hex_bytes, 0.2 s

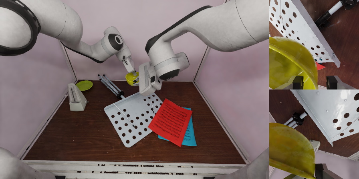R 7 384 523, -79 59 17, 0 27 -96, 5. L 5 384 630, 51 83 -24, -1 28 96, 31. Camera 652, 1 64 77, 100 -1 0

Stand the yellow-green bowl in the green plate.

800800800800800800FFF80180180B7FF8197FCFFF
